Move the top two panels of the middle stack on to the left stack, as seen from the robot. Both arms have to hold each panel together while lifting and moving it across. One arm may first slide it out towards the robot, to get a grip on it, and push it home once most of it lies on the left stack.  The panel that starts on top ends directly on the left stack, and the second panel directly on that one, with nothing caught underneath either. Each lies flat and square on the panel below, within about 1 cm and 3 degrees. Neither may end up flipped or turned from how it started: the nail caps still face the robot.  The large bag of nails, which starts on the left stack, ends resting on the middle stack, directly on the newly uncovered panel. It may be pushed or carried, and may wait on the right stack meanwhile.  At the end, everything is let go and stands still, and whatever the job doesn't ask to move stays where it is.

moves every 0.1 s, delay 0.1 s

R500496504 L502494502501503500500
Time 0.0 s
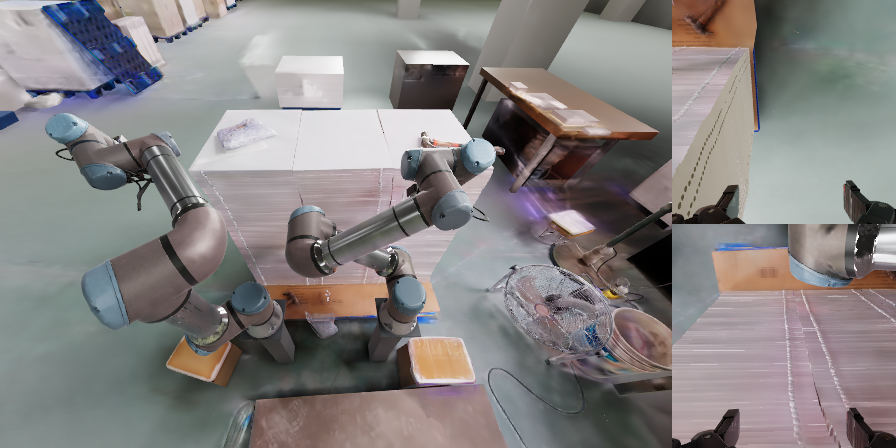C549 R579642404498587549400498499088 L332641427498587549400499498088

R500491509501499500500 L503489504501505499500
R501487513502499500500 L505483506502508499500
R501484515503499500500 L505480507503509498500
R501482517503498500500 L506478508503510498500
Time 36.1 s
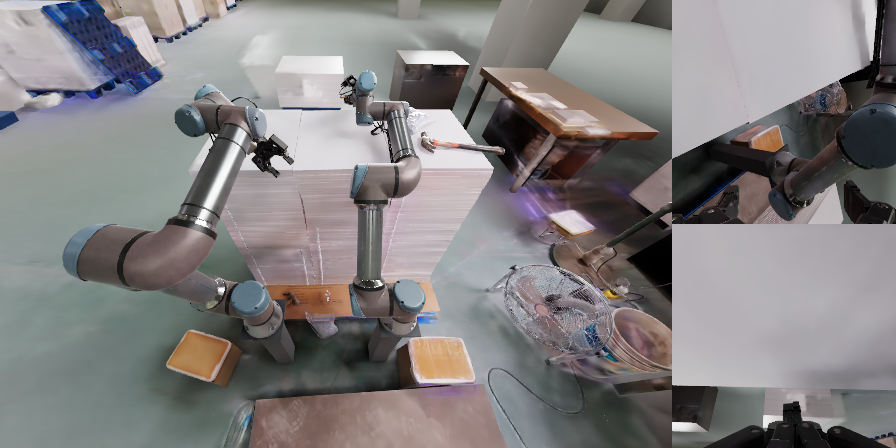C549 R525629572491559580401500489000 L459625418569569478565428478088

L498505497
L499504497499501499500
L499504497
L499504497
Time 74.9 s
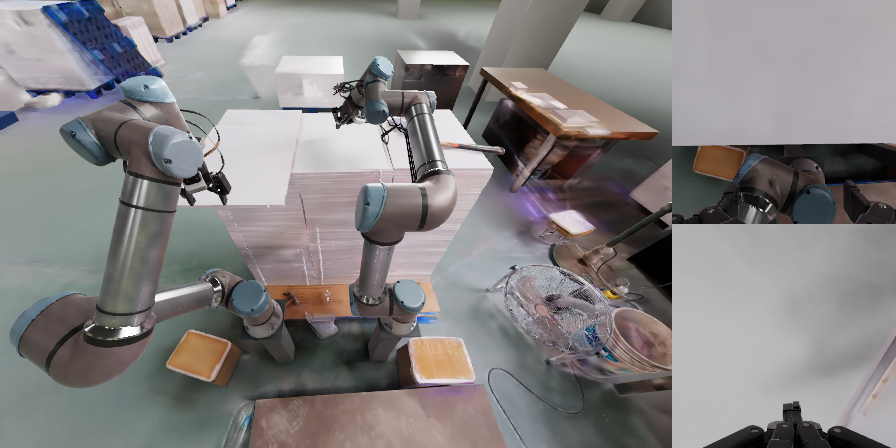C549 R502621496456579542410466472001 L408623373500600500600500501088

R510501523505503497500
R510501523505503497500
R509500523505503497500
R510500523505503497500
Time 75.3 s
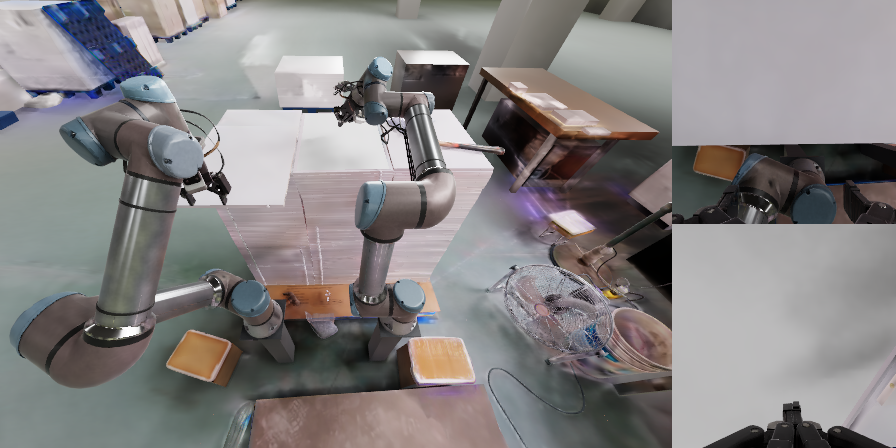C549 R505621502460579547409470473001 L408623373500600500600500501088

R510500524505503497500
R510501524505503497500
R510501524505504496500
R511501524505504496500
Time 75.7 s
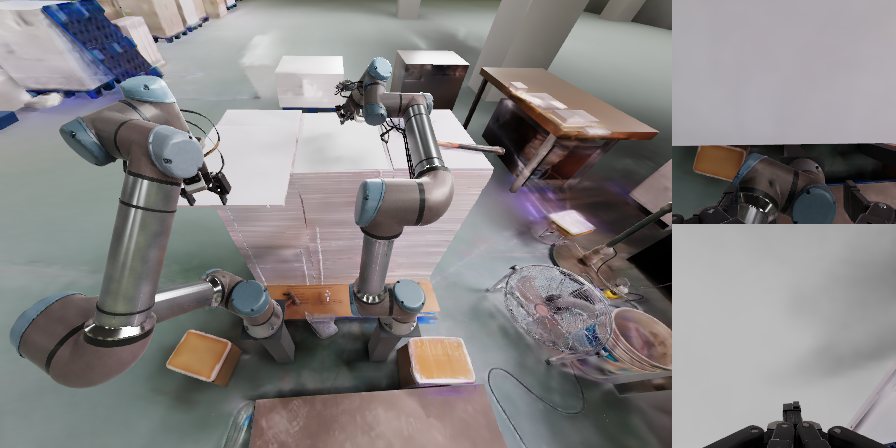C549 R507621507463578551407473474001 L408623373500600500600500501088

R510501523505504496500
R509500523505503497500
R509500523506503497500
R509500523506503497500
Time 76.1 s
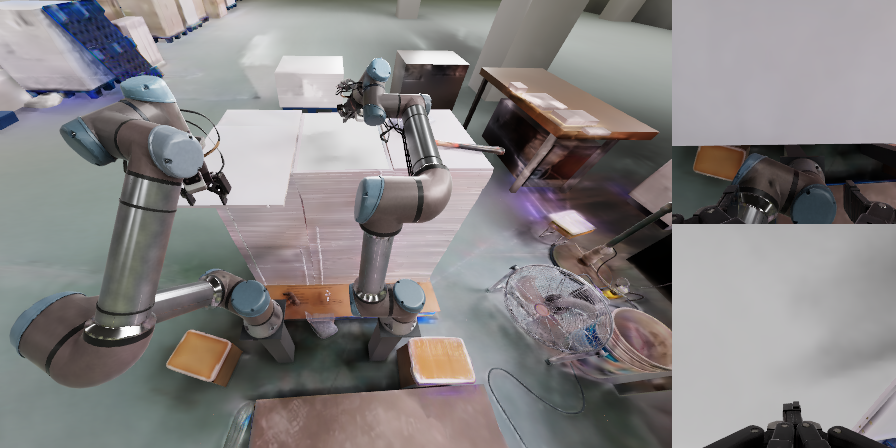C549 R510622513468577555406477476001 L408623373500600500600500501088

R509501523506503497500
R510501524505503497500
R510501524505503497500
R510501524505503497500
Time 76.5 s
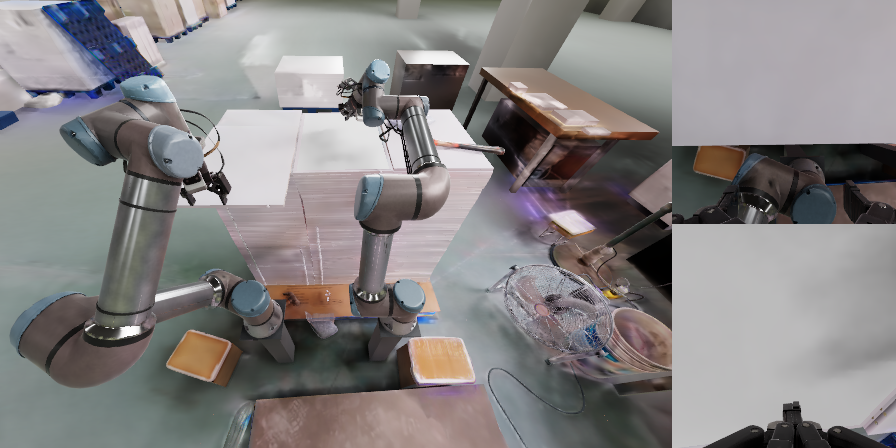C549 R513622518471575560404481477001 L408623373500600500600500501088

R510500523505504497500
R510501523505504497500
R509501523505504496500
R509501523506503496500
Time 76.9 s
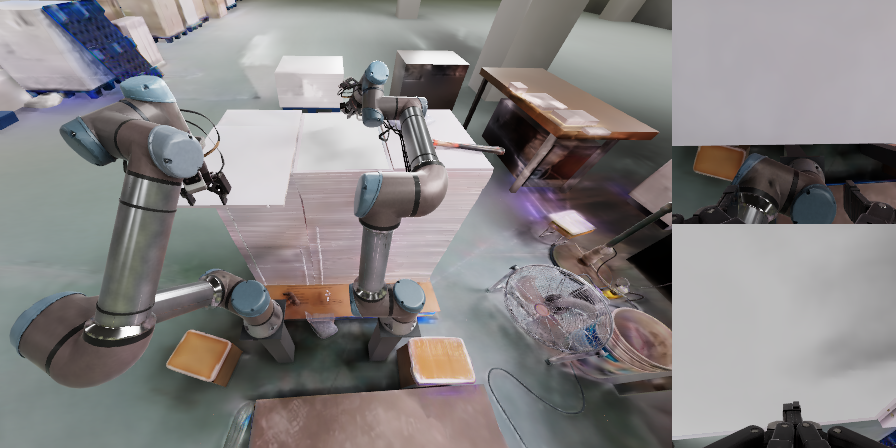C549 R515622523475573564403484480001 L408623373500600500600500501088

R508501524506503496500
R508501524506503497500
R508501524506503497500
R508501524505503497500
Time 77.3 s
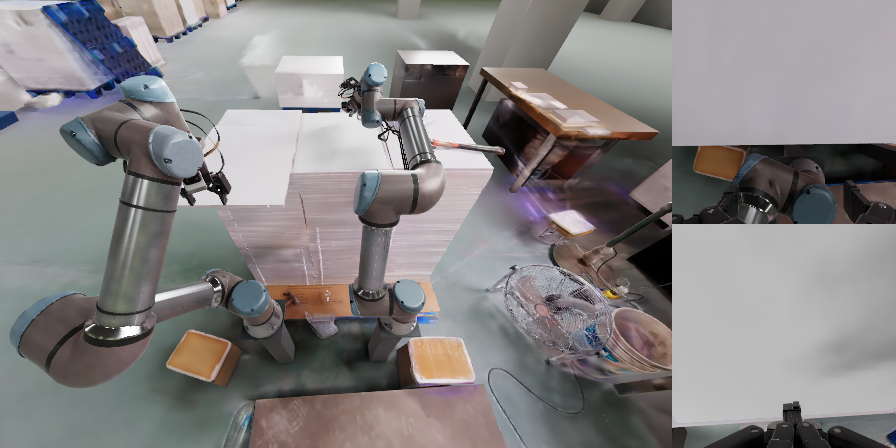C549 R518622529479571568402489482001 L408623373500600500600500501088

R508501523505503497500
R507501523505503497500
R507502523505503497500
R506502524505503497500
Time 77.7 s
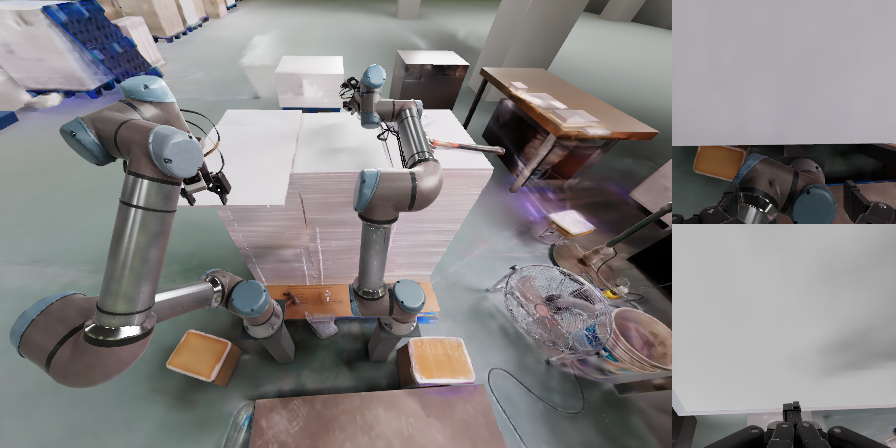C549 R520623535483568571402492484001 L408623373500600500600500501088

R506503524505504496500
R506503524506504496500
R505503524506504496500
R505503524506503497500
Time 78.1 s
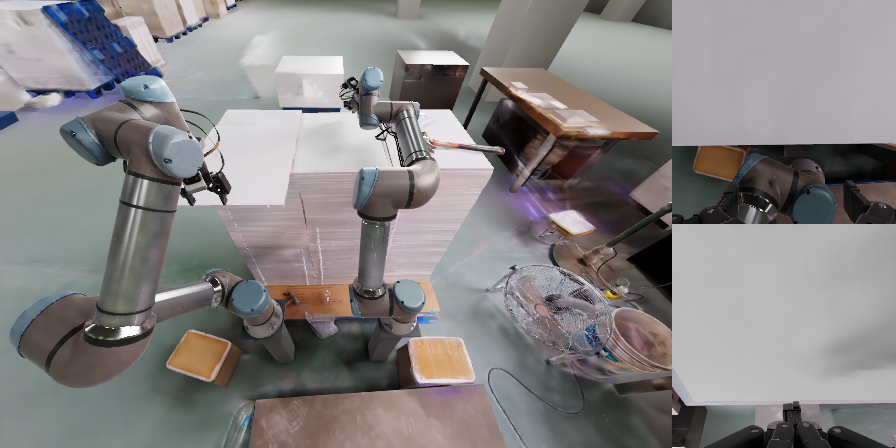C549 R522623540487566574401496487001 L408623373500600500600500501088

R505503524505503497500
R504504524504502498500
R503504524503502498500
R503505524
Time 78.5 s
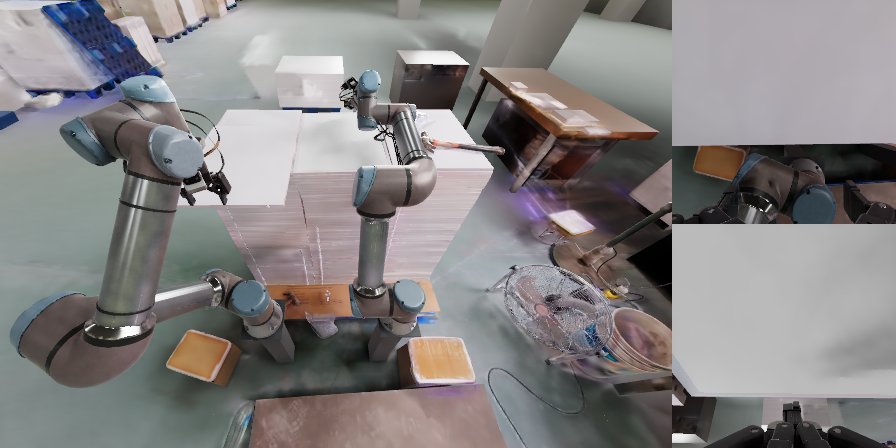C549 R524624546491563577401499489001 L408623373500600500600500501088

R502505524
R502506524
R502506524
R502507524
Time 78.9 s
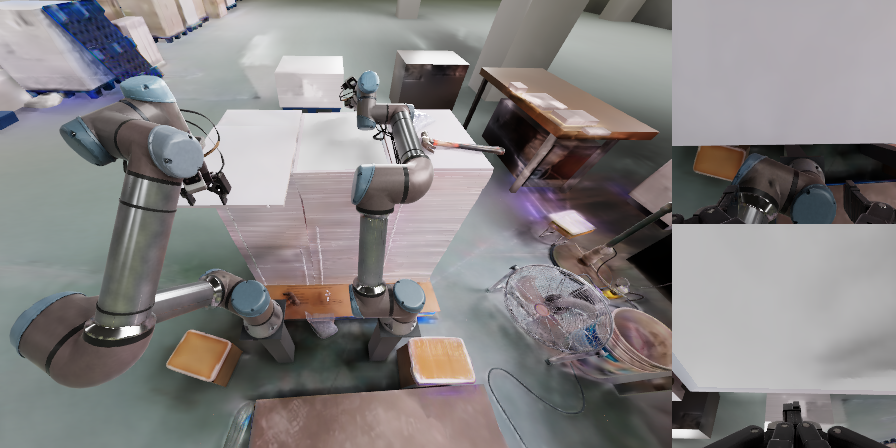C549 R525625551492562578401500490001 L408623373500600500600500501088

R503506524
R502507524
R501507523
R500507522
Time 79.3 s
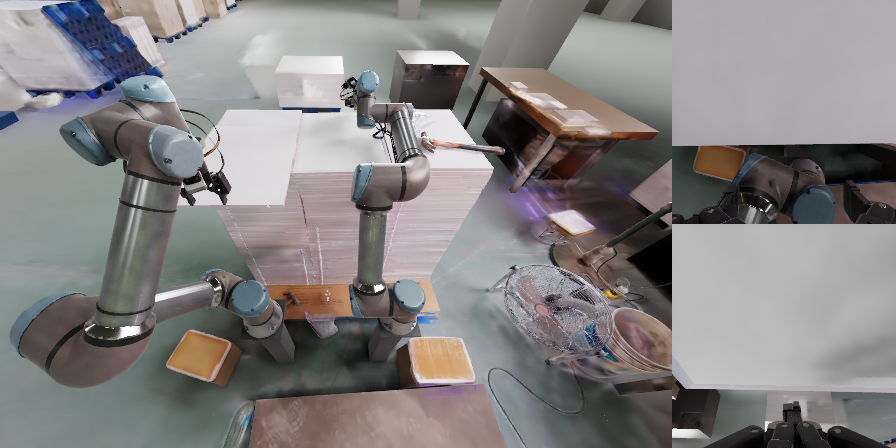C549 R526627557492562578400500490001 L408623373500600500600500501088

R500507520
R500507519
R500506517
R500506516
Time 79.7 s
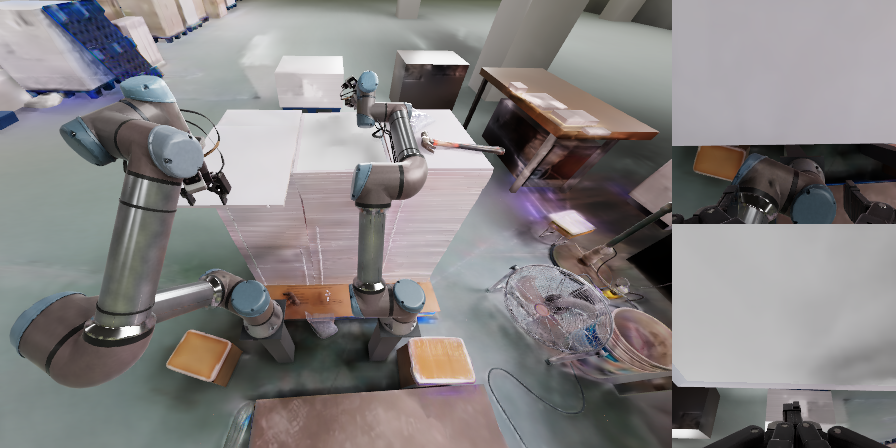C549 R526628562492562578400500490001 L408623373500600500600500501088

R499505514
R499505513
R499504511
R499504510
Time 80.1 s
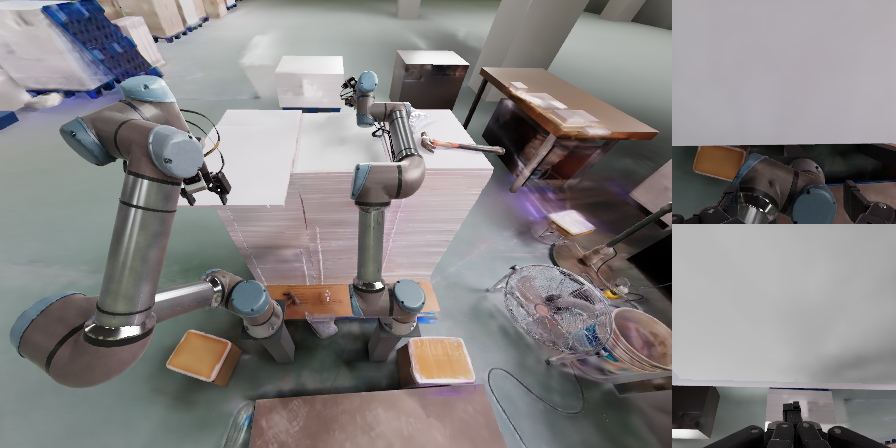C549 R526629565492562578400500490001 L408623373500600500600500501088

R499504509
R499504509
R499503508
R500503507
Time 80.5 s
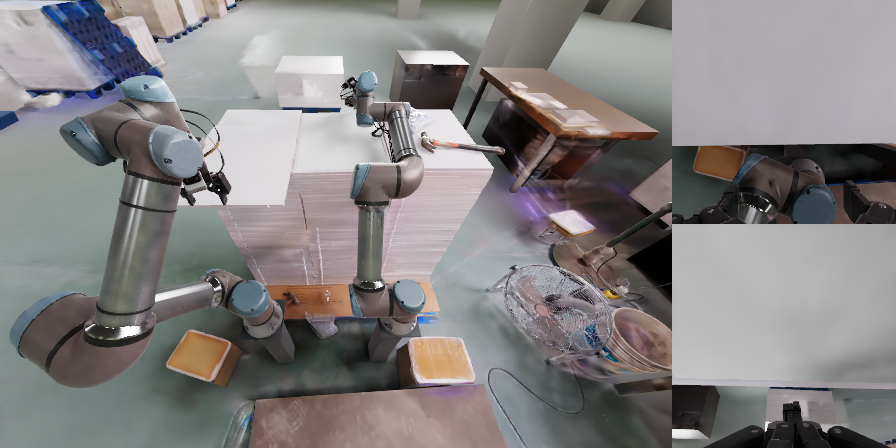C549 R526630568492562578400500490001 L408623373500600500600500501088

R500503506
R500503505
R500503505
R499502505
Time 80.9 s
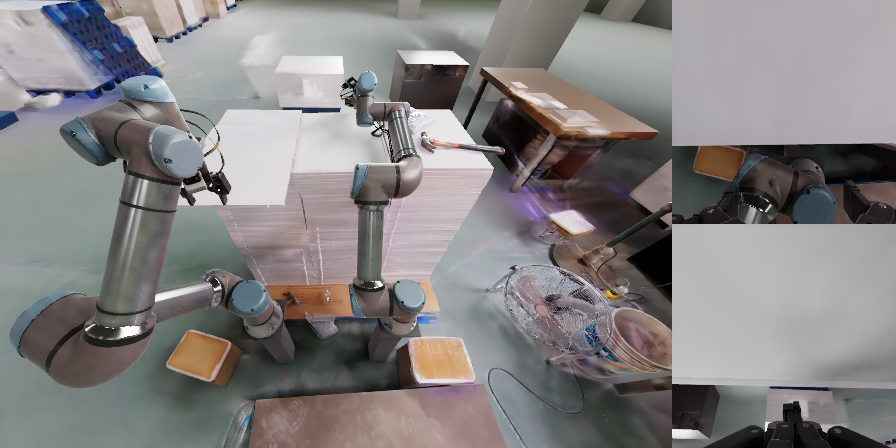C549 R526630569492562578400500490001 L408623373500600500600500501088

R499502505
R499502505
R499502504
R499502504
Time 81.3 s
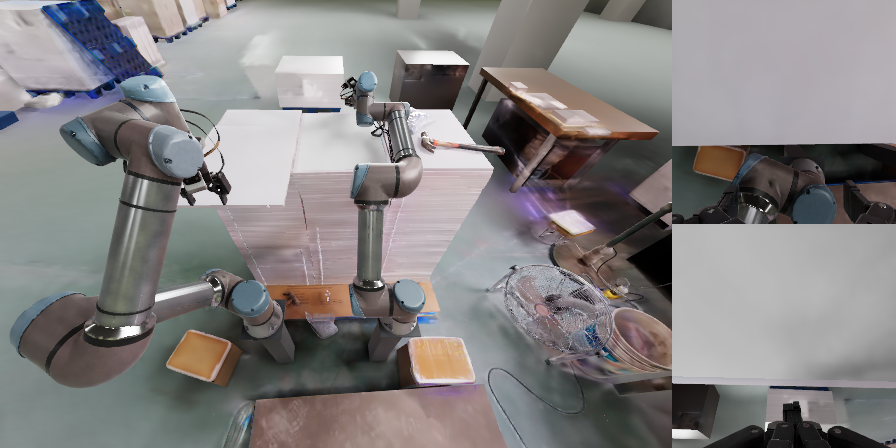C549 R526631570492562578400500490001 L408623373500600500600500501088

R499502504
R499503504
R499503505
R499503505
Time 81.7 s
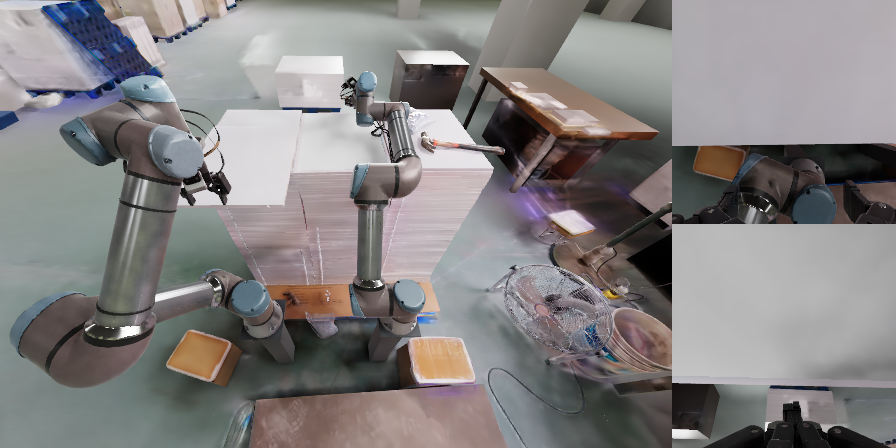C549 R526631571492562578400500490001 L408623373500600500600500501088

R499502504
R499502503
R499501502
hold
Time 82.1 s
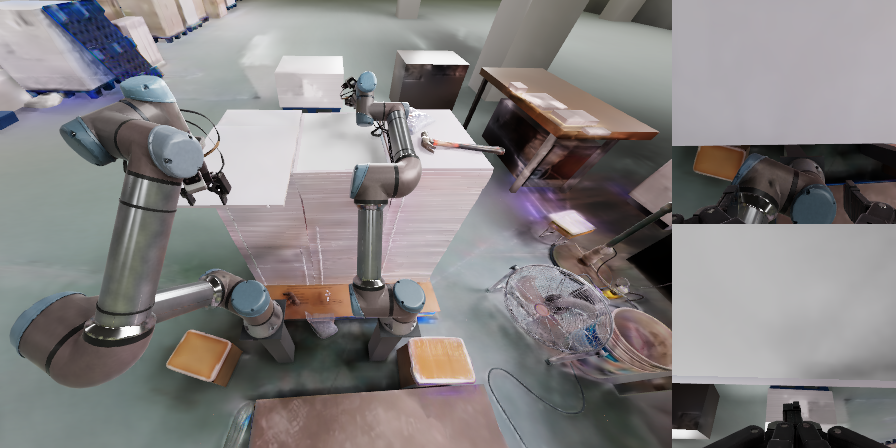C549 R526631572492562578400500490001 L408623373500600500600500501088

hold
hold
hold
hold
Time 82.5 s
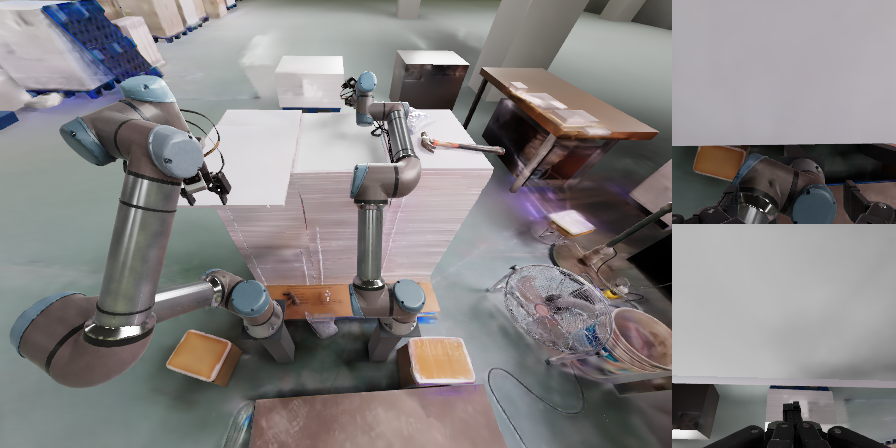C549 R526631572492562578400500490001 L408623373500600500600500501088

hold
R499504500499500500500 L500506501
R499507500497500500500 L500512502
R499511500496500500500 L500517503
R499513501495500499500 L500521504
R499514501495500499500 L500522505
R500512499495500499500 L500523505
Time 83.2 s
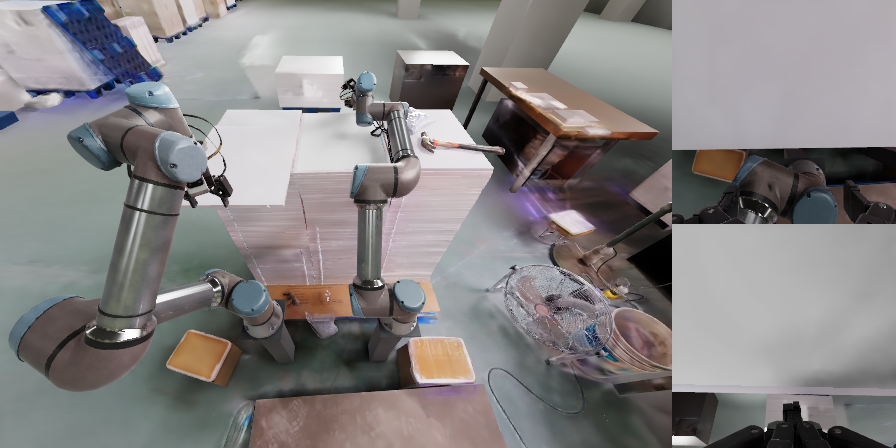C549 R526634572492564576401500490001 L408626374500600500600500501088

R500510497495500499500 L500524505
R500506495496500499500 L500523507
R500504492496500500500 L500522509
R500502491496500500500 L500516512
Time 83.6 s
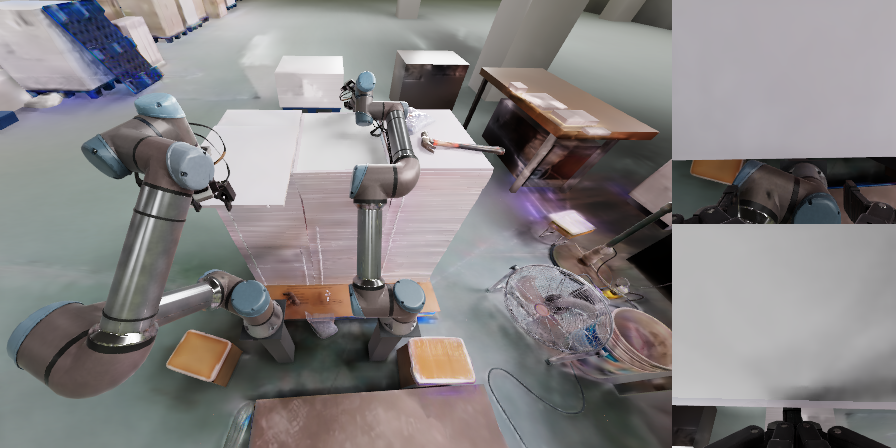C549 R526636572492567574401500490001 L408632375500600500600500501088

R501500490497500500500 L500511515
R501498488497500500500 L499506516
R501499488496500500500 L500504517
R501500488496500499500 L499502518
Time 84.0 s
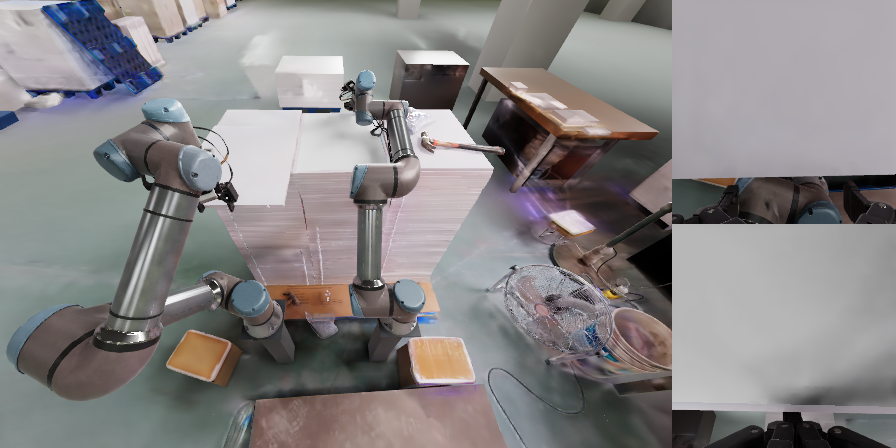C549 R525637570492569572401500490001 L408635378500600501600500501088

R501500488496500499500 L500502519
R501500488496500499500 L499501521
R500500488496500499500 L499500523
R500501488496500499500 L499500524
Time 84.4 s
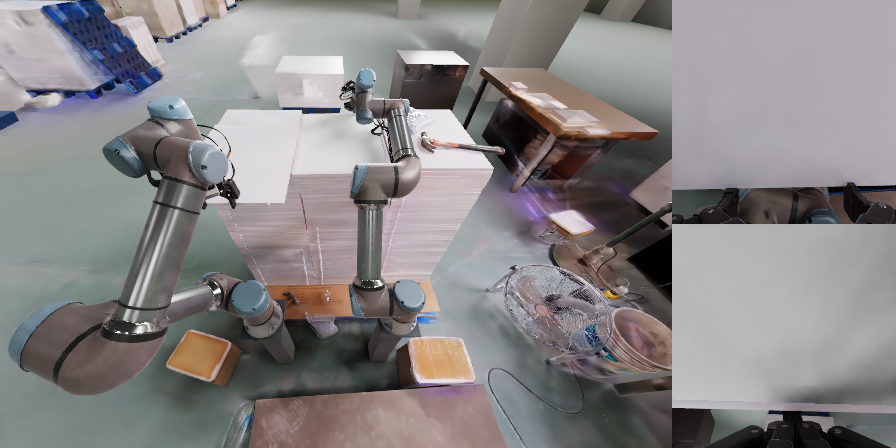C549 R526637567493571570401500490001 L408635383500600500600500501088

R500501488496500500500 L499499525
R500501488496500500500 L499499526
R500501488495500500500 L499499526
R500501487495500499500 L499499526
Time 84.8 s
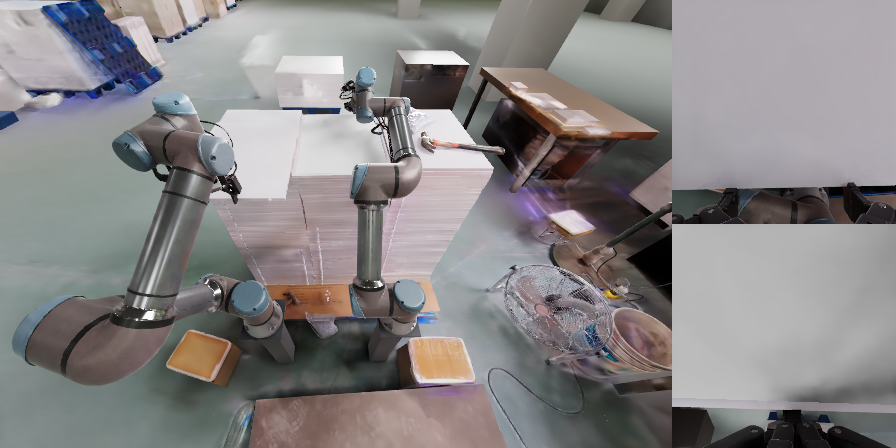C549 R526636565493573568401500490001 L408635388500600500600500501088

R500501488495500499500 L499500526
R500501488495500499500 L499500526
R500501488496500499500 L500500526
R500501488496500500500 L500500526
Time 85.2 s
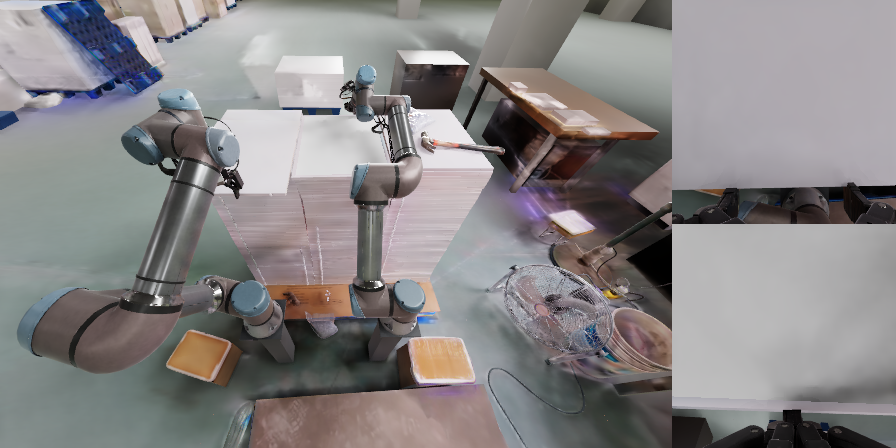C549 R526637562493576565401500490001 L408635394500600500600500501088

R500501488496500500500 L499499526
R500501487496500500500 L499499526
R500501487495500499500 L499499526
R500501487495500499500 L499499526
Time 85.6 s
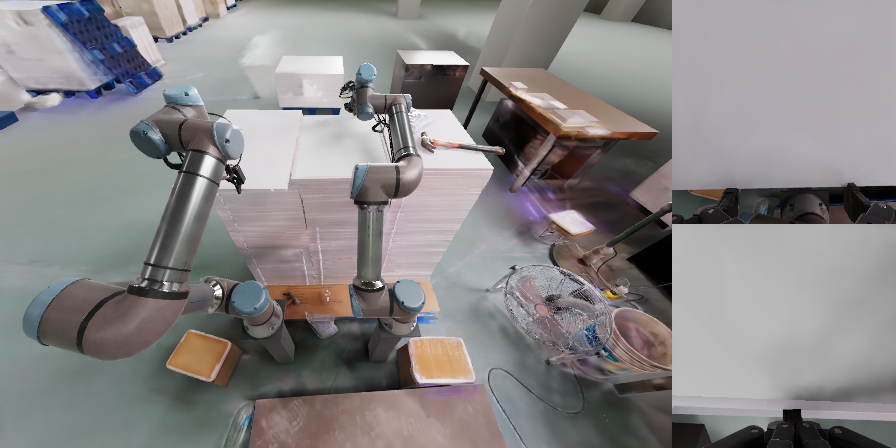C549 R526637560493578563401500490001 L408635400500600500600500501088

R500501488495500499500 L499499525
R500501488496500499500 L499500525
R500501487496500500500 L499500525
R500500486496500500500 L499500526
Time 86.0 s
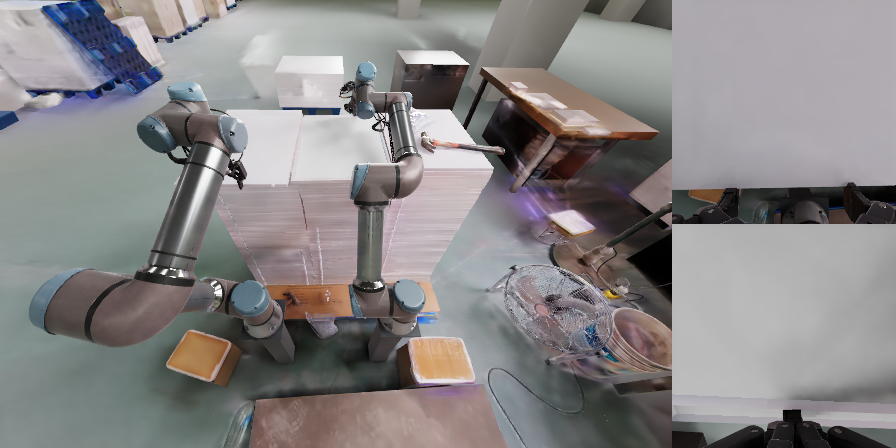C549 R526637557494580560401500490001 L408635406500600500600500501088

R500500484496500500500 L499500526
R500501483496500500500 L499499526
R500501482496500499500 L499499526
R500501481496500499500 L499499526
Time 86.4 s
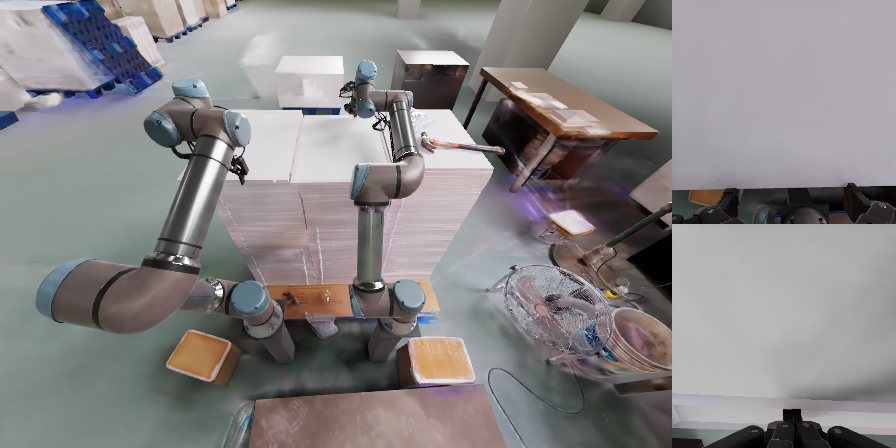C549 R526637554494582558401500490001 L408635412500600500600500501088

R500501481496500499500 L499499526
R500501481496500499500 L499500526
R500501481496500500500 L499500526
R500501481497500500500 L499500526
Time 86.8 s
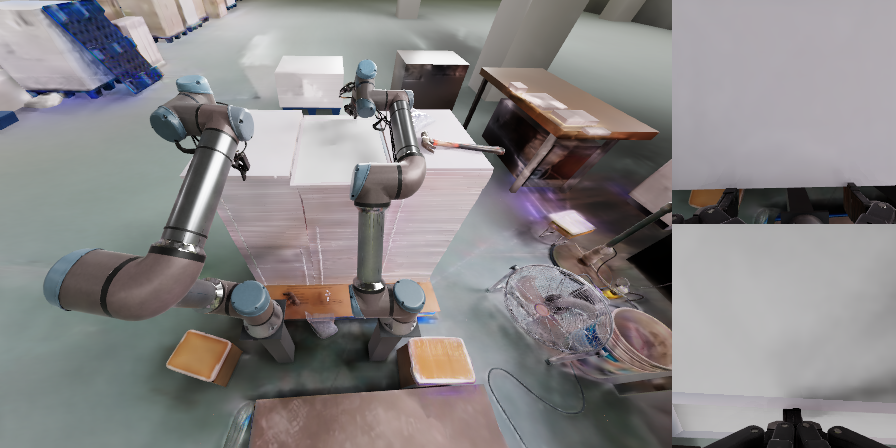C549 R525637550494583555401500490001 L408635418500600500600500501088

R500501480497500500500 L499500526
R499501478497500500500 L499499522
R499501477497500500500 L500499519
R499501475497500499500 L500499516
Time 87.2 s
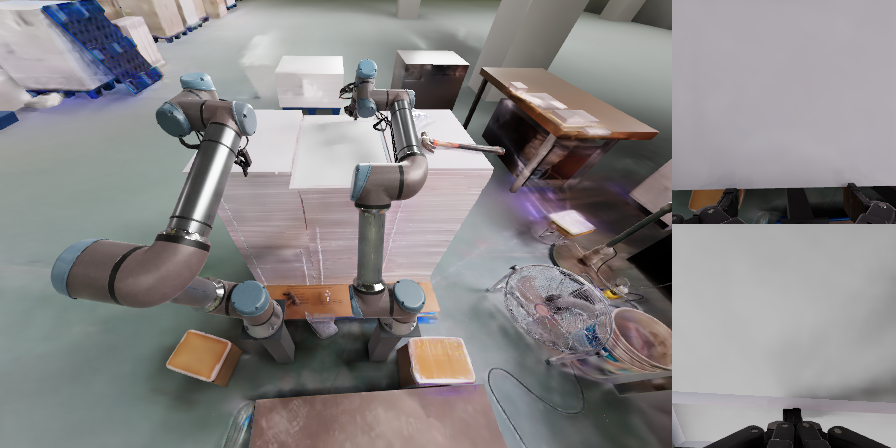C549 R525637545494584553401500490001 L407635423500600500600500501088

R500501474497500499500 L500499514
R500500473497500499500 L500500513
R500500473 L499500513
R500500473497500500500 L499500513
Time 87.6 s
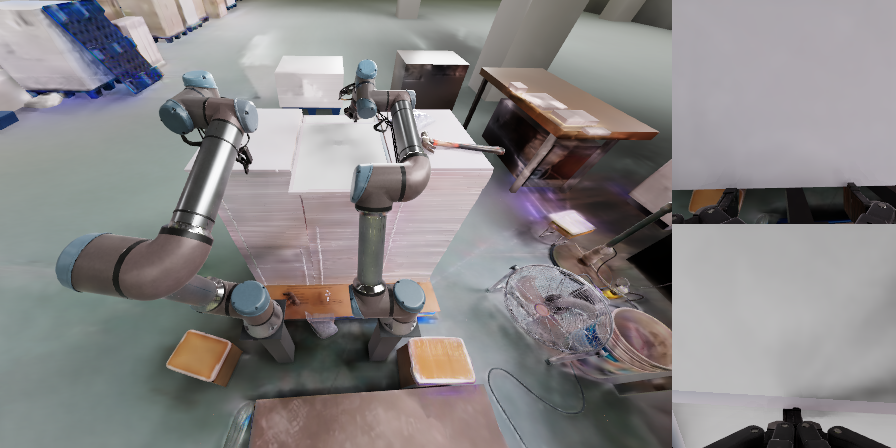C549 R525637540495586551401500490000 L408635427500600500600500501088

R500500500500500500500 L500500500
L500500500
R500500504 L500500498
R500500505
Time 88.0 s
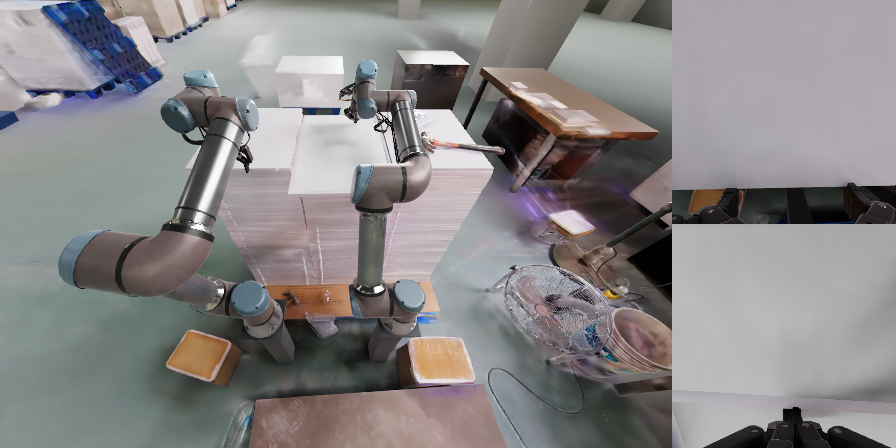C549 R525637538495586551401500490000 L407635428500600500600500501088

R500500503
hold
hold
hold
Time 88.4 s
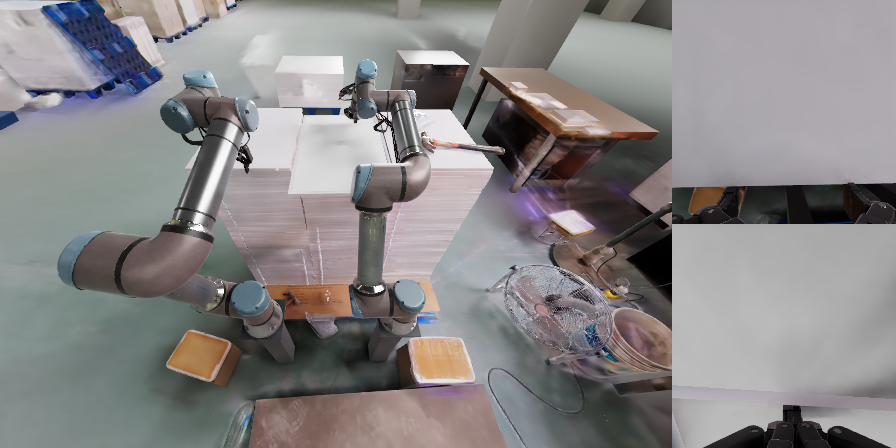C549 R525637540495586551401500490000 L407635428500600500600500501088

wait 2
R501499495
R501499492499500500500 L500499501
R501498488 L500499502
R501498486498500500500 L500499504
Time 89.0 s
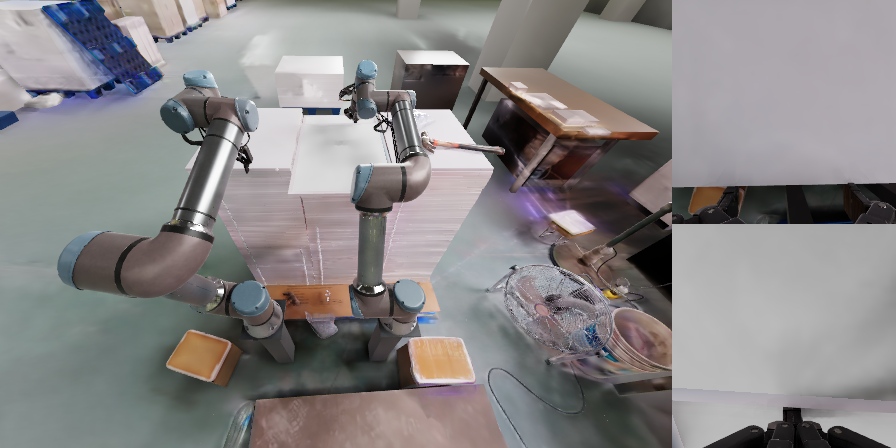C549 R525637539495586551401500490000 L407635428500600500600500501088

R501499485 L500499505
R501499485 L500499506
R501500484 L500500506
R501501484498500500500 L500500506
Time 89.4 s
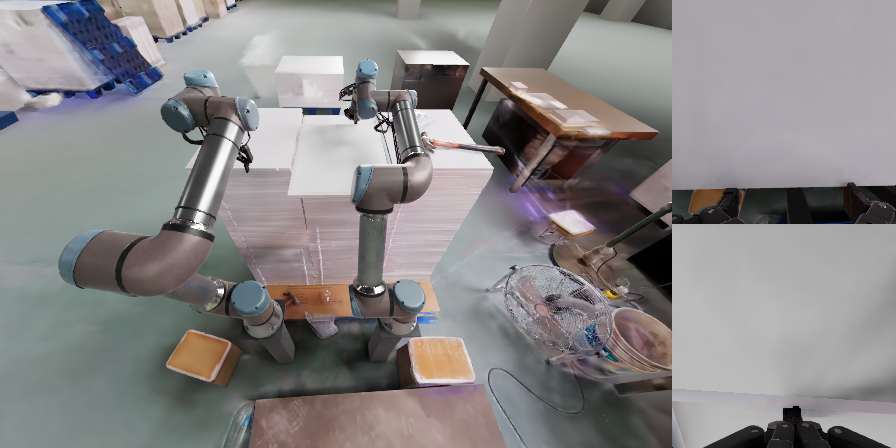C549 R525637536495586550401500490000 L408635429500600500600500501088

R501501484 L500500505
R501501484 L499499504
R500501484498500500500 L499499503
R500501484 L499499502
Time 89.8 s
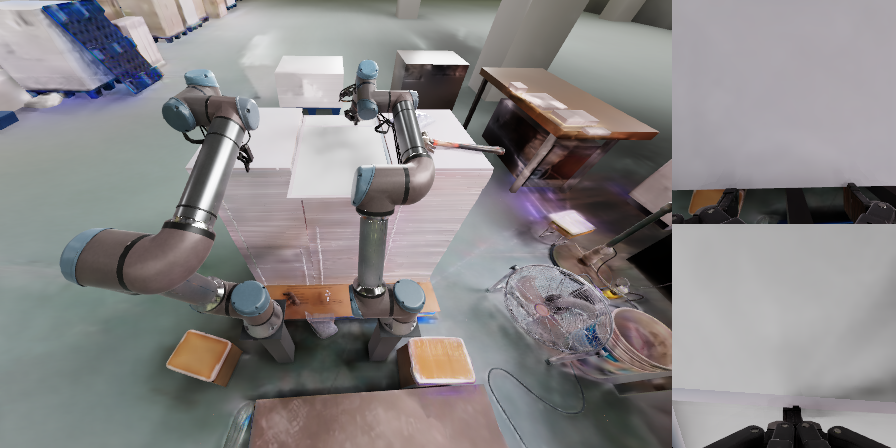C549 R525636532495587549401500490000 L408635429500600500600500501088

R500501484498500499500 L500499502
R500501484
R500501481497500499500 L501497496
R500501479 L502495490499500499500
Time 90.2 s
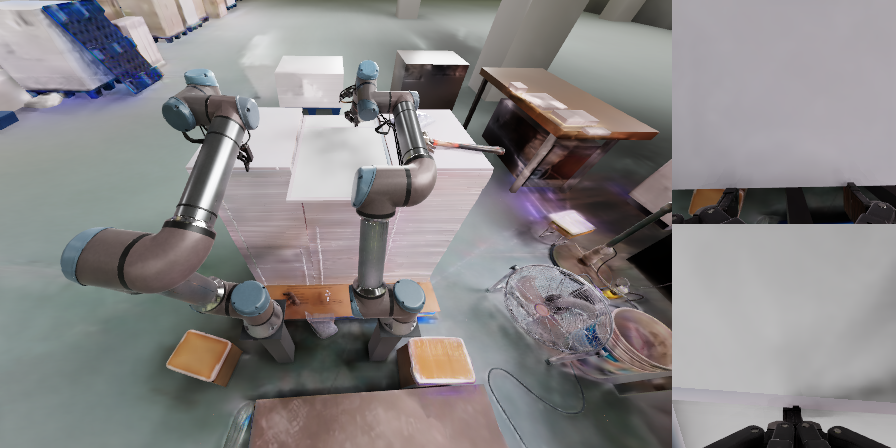C549 R525636529495587548401500490000 L407635430500600500600500501088

R500501477 L503493485
R500501475497500500500 L506488484499501496500
R500501475 L508484486499502494500
R500501474 L510482489499503492500
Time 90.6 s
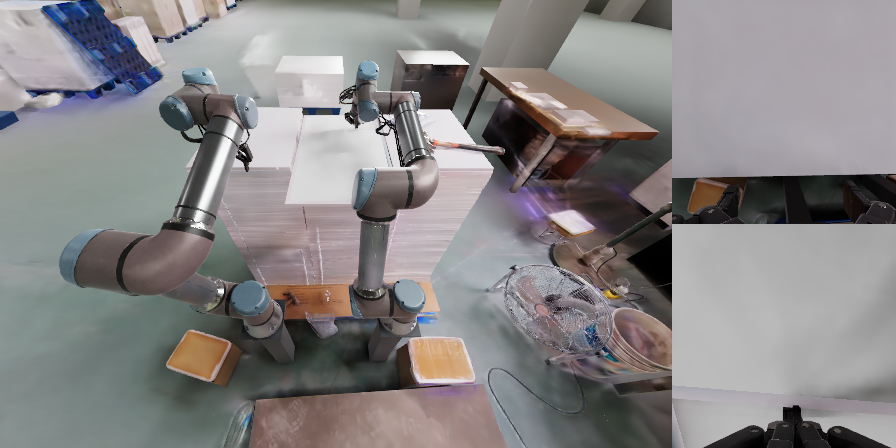C549 R525636524495588547401500490000 L408633428501600500600499501088

R500501477 L511480491498504491500
R499500480 L513480492498504490500
R499500483 L514481494498505490500
R499500485 L515481494498504489500
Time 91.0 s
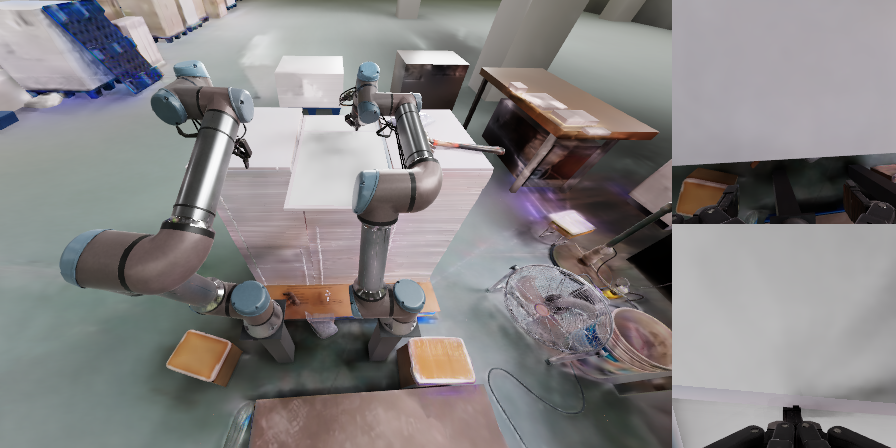C549 R525636518495589546401500490000 L411629426508600499600492498088

R499500486 L515481495498504490500
R500495487 L517484494498504489500
R500489489 L519487494498505489500
R501484490 L521489494498505488500
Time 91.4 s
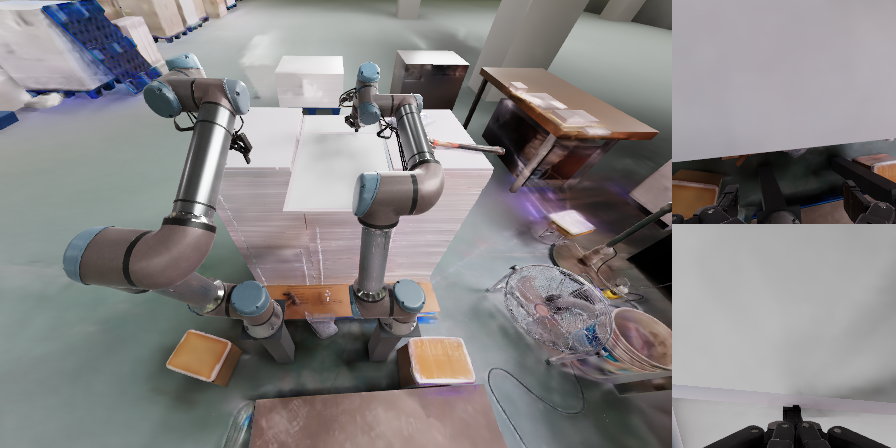C549 R525636515495589546401500490000 L414624425517599497598483495088

R501480491 L522491494498505488500
R502478489498500501500 L523495494498504488500
R503479487498499502500 L524498494498504489500
R504481485497499503500 L524501494498504489500
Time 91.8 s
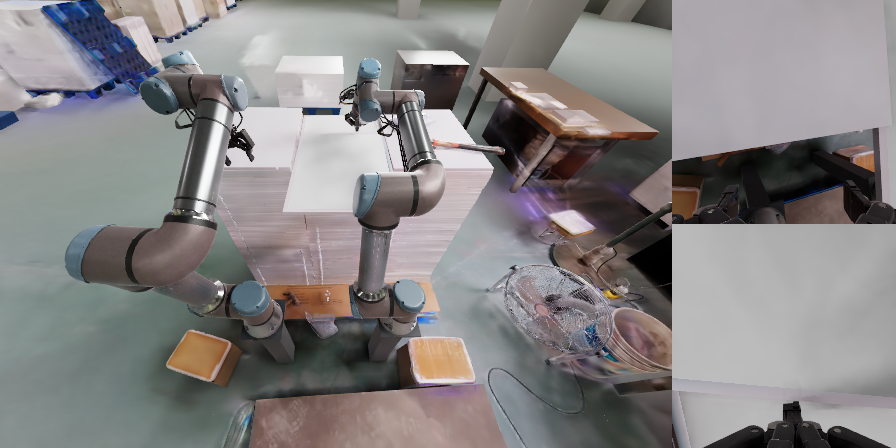C549 R525633513495589545401500489000 L419622424526596495596473491088

R507485482497498504500 L525503494498504490500
R507488480496498505500 L525505494498504490500
R508490478496498505500 L525506494498504490500
R508492477496497505500 L525506494498504490500
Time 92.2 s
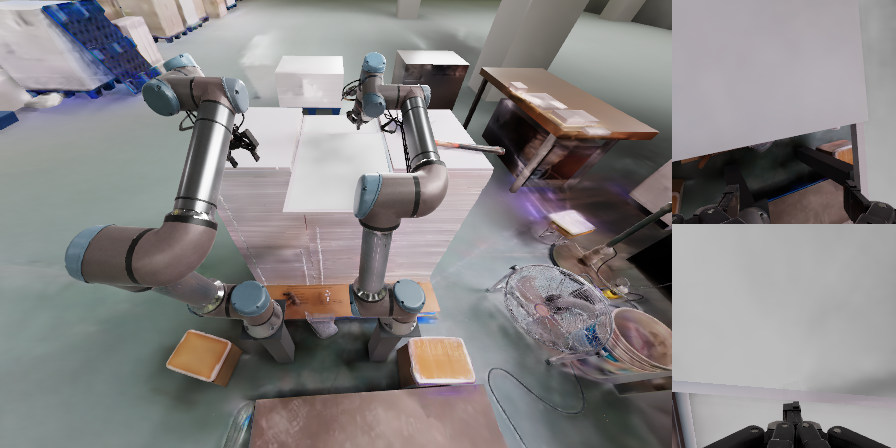C549 R526629509492590542401496488000 L425622423534594492593465489088

R509493477496497505500 L525506494498504490500
R509494477496497505500 L525506494498504490500
R509494477496498506500 L525506494498504490500
R509495477496498506500 L525507494498504490500
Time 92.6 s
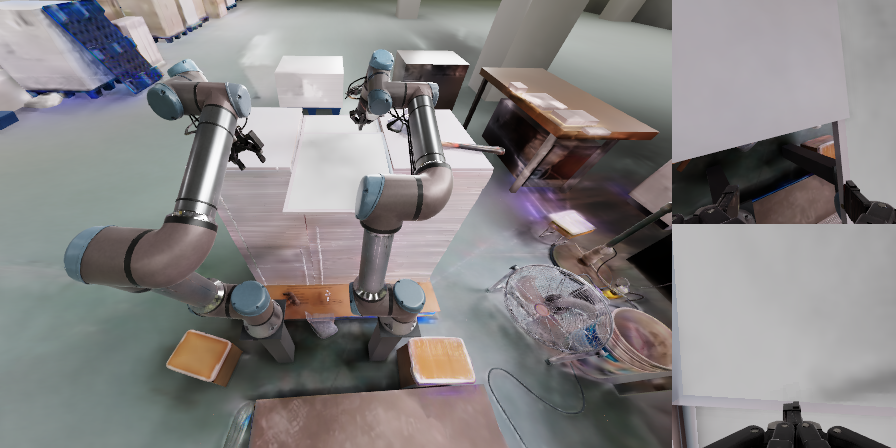C549 R528627503487591539401492486000 L431624422542590490589457487088

R509495477495498506500 L525507494498504490500
R509495476495498506500 L525507494498504490500
R509495476495497505500 L525506494499504490500
R508495477496497505500 L524506494499504491500
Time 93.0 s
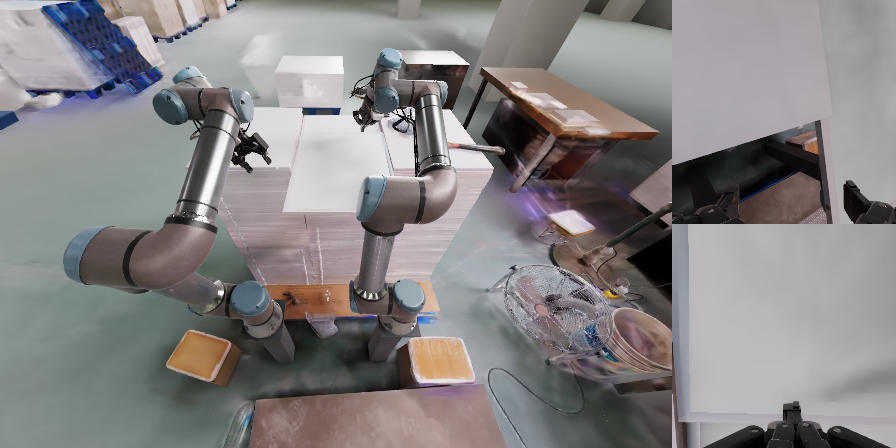C549 R530626498481592535402486484000 L437625421549586487585450484088

R509495477496497505500 L524506494499504491500
R509496477496497505500 L524506494498504491500
R509496476496498506500 L524506494498504490500
R509496476496498506500 L525506494498504490500
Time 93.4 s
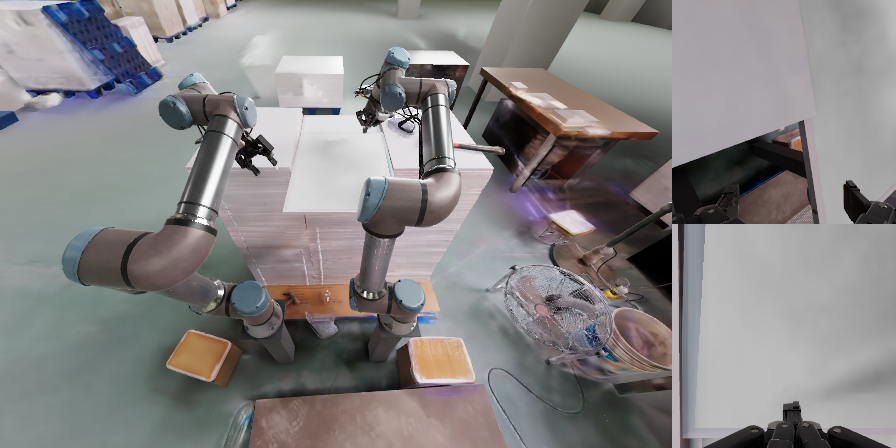C549 R532625492477592532403482482000 L443626420555582484580443482088

R509496476496498506500 L525506493498504490500
R509496477496498506500 L524506493498504490500
R509496477496497505540 L524506494498504490500
R509497477495497505540 L523506494498504491500
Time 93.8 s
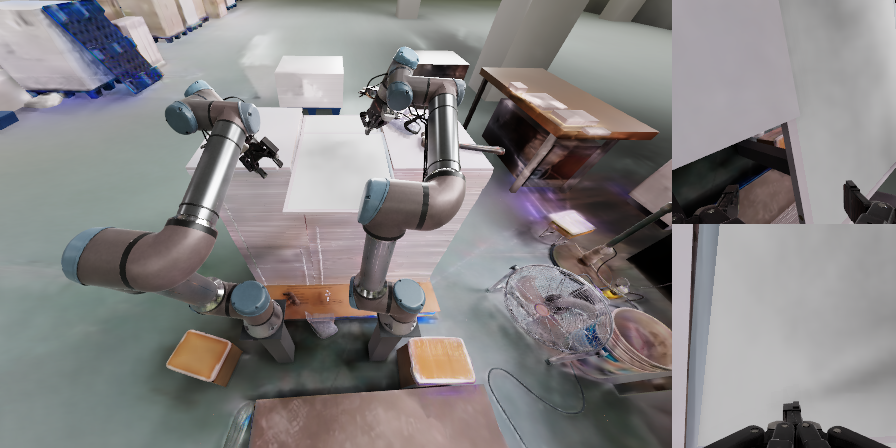C549 R534624487472592528405476481000 L448628419561577481575436481088

R509497477495497505540 L523506494499504491500
R510497476495497506540 L523506494499504491500
R510497476496498506540 L523506494499504491500
R510497477496498506540 L522506494498504491500
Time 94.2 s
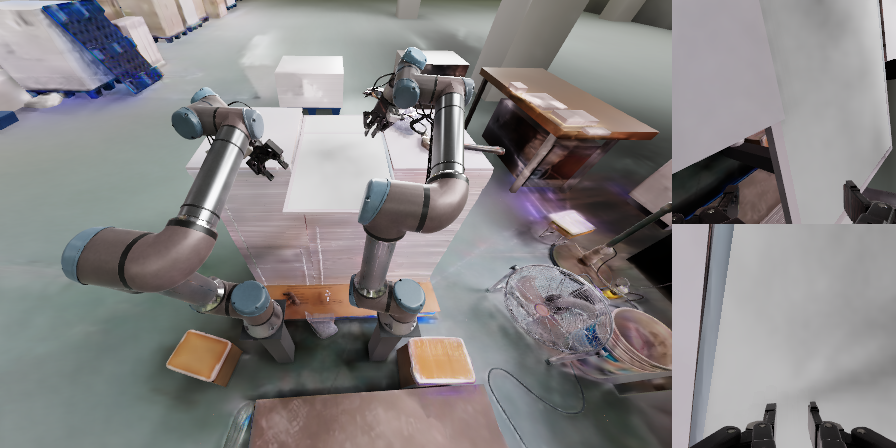C549 R536624481467591524406471480035 L454629418566572478569431479088

R509497477496498505540 L517505495498503493500
R509497477496498505540 L511503496499502495500
R509497477496497505534 L506502497
R510497476496497506520 L503502497
